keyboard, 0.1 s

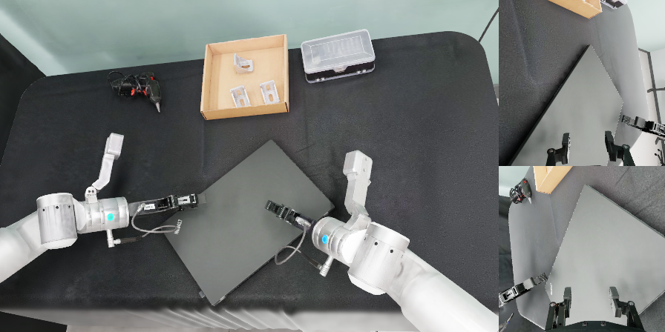R -110 796 294, -60 59 54, 61 77 -16, 49. L -289 794 328, 77 56 30, 62 -77 -14, 47. Camera 873, -19 88 44, 98 21 0

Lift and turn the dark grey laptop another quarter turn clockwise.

R> d3 r2 w11 i2 q3 z9 L> a4 f1 s11 k1 q3 j1 x8
